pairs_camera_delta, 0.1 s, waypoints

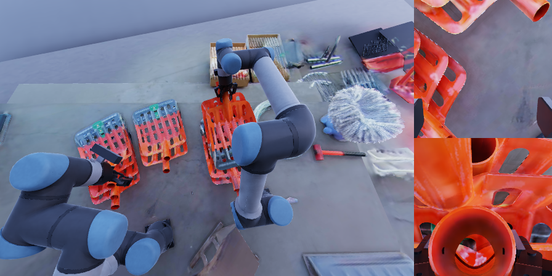R 117 -240 836, 14 65 75, 97 -23 2, 45. L -348 146 552, -1 28 96, 89 44 -12, 85. Camera 897, 0 -30 -95

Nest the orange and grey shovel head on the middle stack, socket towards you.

R: position x=-1 y=+1 z=+1 rotation rx=+0.1 ry=+0.2 rz=+0.2 grip=-40 | L: position x=+0 y=+0 z=+0
